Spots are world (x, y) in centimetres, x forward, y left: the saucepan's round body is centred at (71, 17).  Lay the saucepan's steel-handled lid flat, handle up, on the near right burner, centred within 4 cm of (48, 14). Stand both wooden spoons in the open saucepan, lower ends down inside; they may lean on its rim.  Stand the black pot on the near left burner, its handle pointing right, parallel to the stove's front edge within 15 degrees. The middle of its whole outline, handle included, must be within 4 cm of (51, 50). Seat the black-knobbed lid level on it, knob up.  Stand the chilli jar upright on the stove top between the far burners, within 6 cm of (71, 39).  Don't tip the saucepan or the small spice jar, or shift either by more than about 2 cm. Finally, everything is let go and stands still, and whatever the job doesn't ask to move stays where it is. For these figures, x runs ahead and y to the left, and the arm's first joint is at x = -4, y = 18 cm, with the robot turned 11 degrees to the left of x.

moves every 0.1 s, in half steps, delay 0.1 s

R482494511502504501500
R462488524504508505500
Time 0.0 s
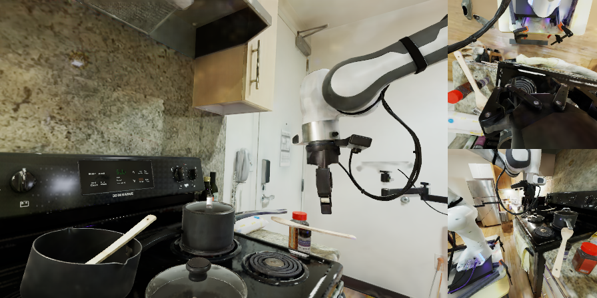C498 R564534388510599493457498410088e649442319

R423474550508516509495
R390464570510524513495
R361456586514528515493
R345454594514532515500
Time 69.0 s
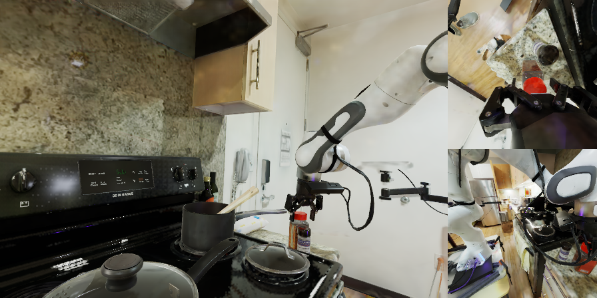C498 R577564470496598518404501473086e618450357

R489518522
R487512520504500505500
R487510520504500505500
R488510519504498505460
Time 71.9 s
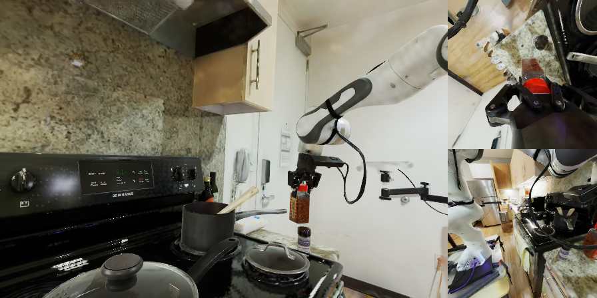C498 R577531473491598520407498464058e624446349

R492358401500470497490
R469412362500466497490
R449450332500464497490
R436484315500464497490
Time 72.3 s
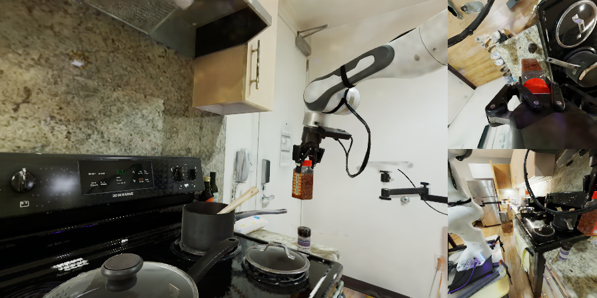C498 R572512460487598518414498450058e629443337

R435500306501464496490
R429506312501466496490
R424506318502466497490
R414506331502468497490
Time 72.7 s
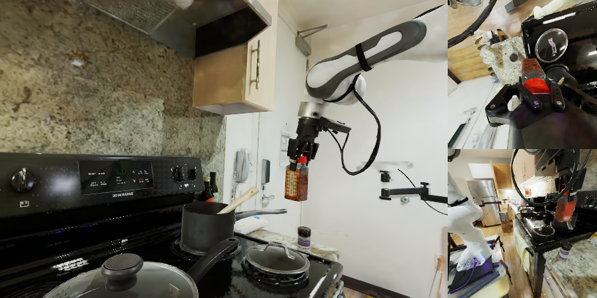C498 R558511434485598514425498434058e635441325

R403508342502470497490
R391510356501474498490
R379512367500478500490
R369516382500478500490
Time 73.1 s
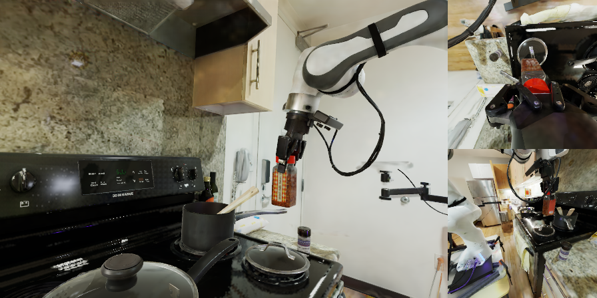C498 R540512412484598512438500422058e637441320

R359520395500478503490
R347530421500480503490
R337536441500482503490
R334544465499486502490
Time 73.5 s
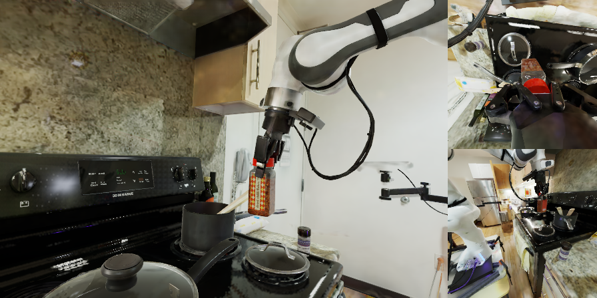C498 R520515395482598511450500414058e631441322

R333550483499488502490
R333558503500490500490
R335562517500492500490
R336564522503492500490
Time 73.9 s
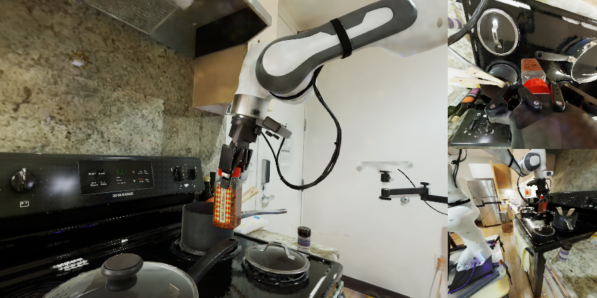C498 R498523392481598508457499410058e617444332

R334566525503492500490
R333566523503492500490
R333564523502492501490
R352562521502494501490
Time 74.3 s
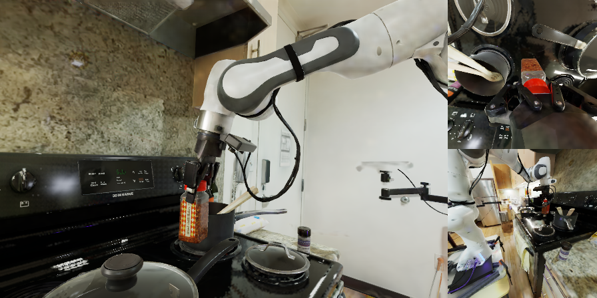C498 R477533394480598506464498407058e600452343

R370562520502494501490
R402566517
R429570512
R454564508
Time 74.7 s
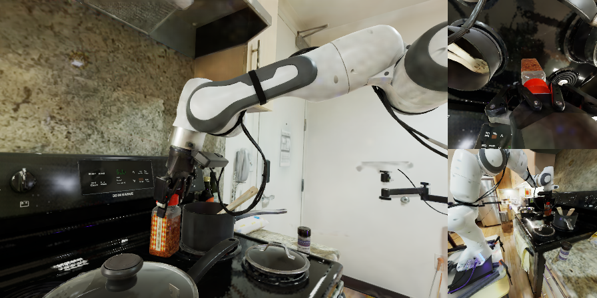C498 R462544396480598504467497406058e588462350

R468554506
R478542503507504500490
R483534502507504500490
R487520500507504500490
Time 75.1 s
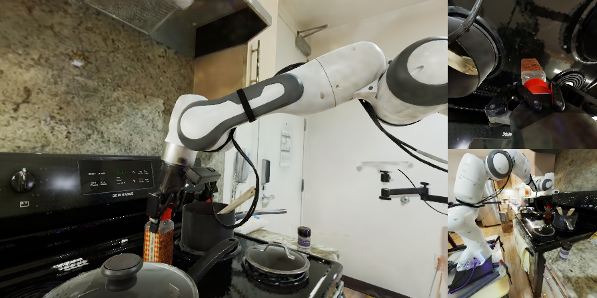C498 R460552397480598504468497405058e583466352

R490510500507504500490
R492504501507504500490
R492502501506504499490
R494502501506504499490
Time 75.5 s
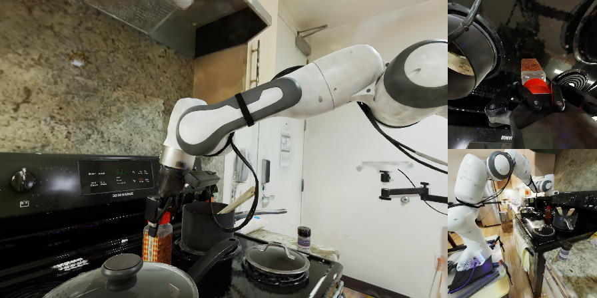C498 R459553397480598504468497405058e583467352

R493502500506504499490
R494502501504504501530
R494502501504504501530
R498502503502502501530
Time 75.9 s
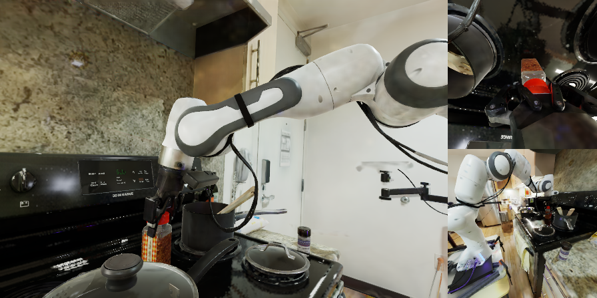C498 R458553396480598506466499406067e582467352

R500502503500502500521
R503504502500500500512
R503504502
R501504498
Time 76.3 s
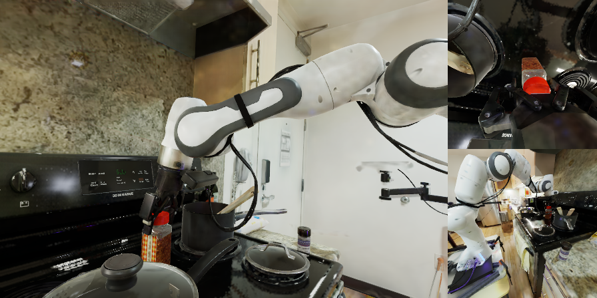C498 R458553397480598507466500406088e582467351

R501504498
R501504498
hold
hold
hold
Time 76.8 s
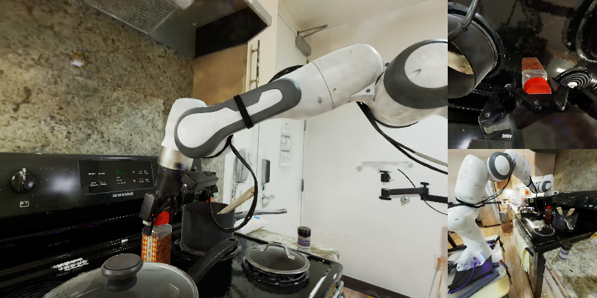C498 R458554397480598507466500406088e582467351

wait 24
R507474498
R511450496
R524416491
R539390484
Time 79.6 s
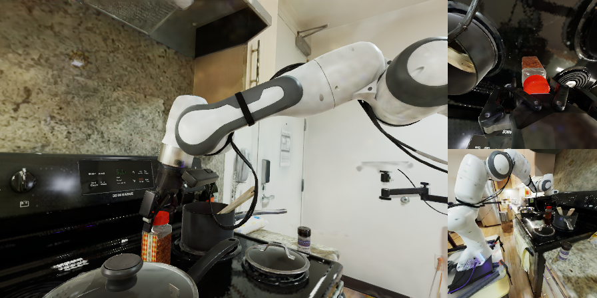C498 R458549397478597508466500406088e584465350

R563378472
R585376464
R594396458496500495500
R597414458496500495500
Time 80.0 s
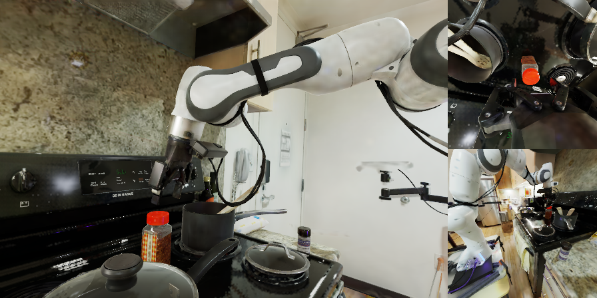C498 R466530394478597508466500406088e592457346

R581442466496500495500
R565464474
R543484482
R526498489
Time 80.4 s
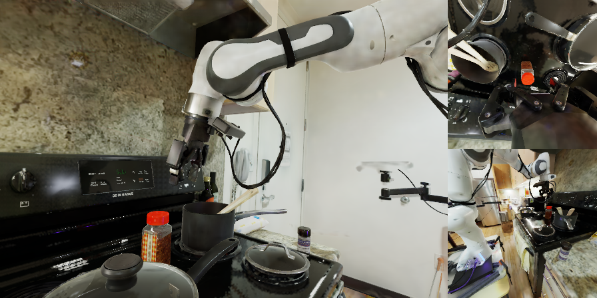C498 R475521390479597508466500406088e601451341

R514504495
R507504498
hold
hold
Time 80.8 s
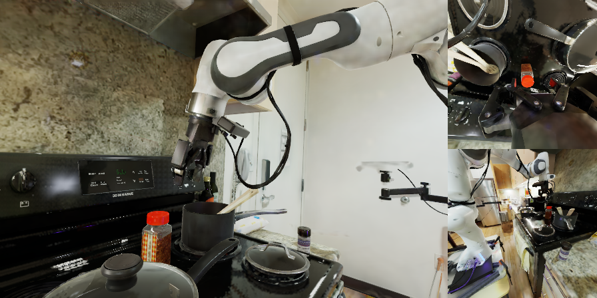C498 R477522389479598507466500406088e602450340

hold
R498496499
R496496499
R496494499
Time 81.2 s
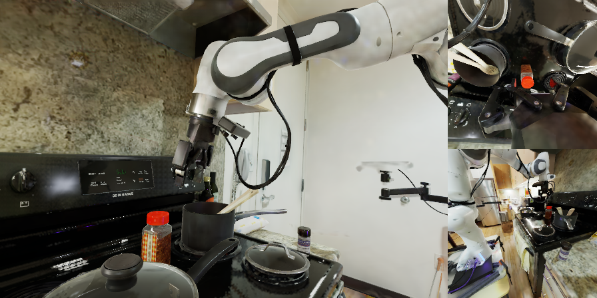C498 R477522389480598506466499406088e602450340

R496494502
R496496502
R496498502
hold
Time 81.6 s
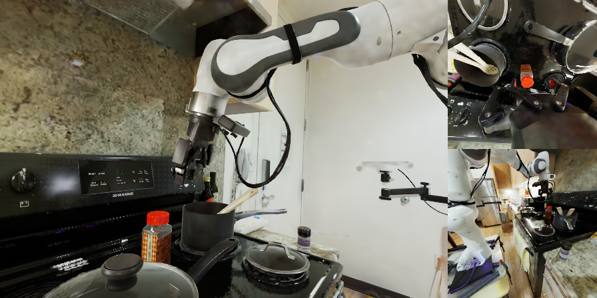C498 R477521389480598506466499406088e602450340

R497504500
R497504500
R497504500
R497504500
R497504500
R497504500
R497502500
hold
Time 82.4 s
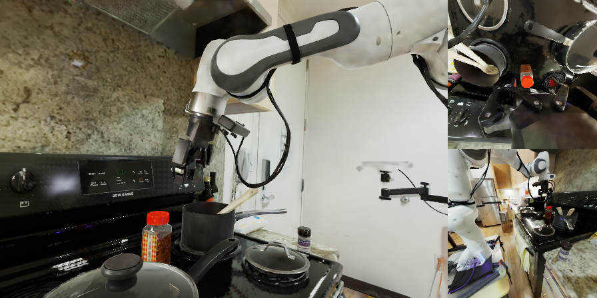C498 R477521389480598506466499406088e602450340

hold
hold
hold
hold
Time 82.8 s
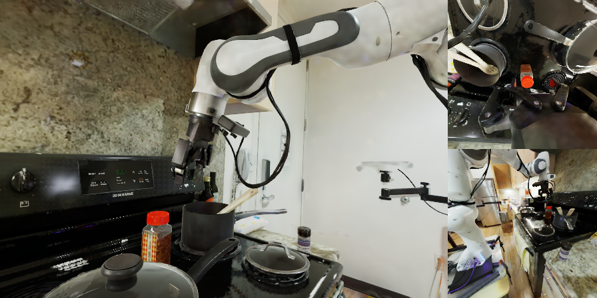C498 R477521389480598506466499406088e602450340

hold
hold
hold
hold
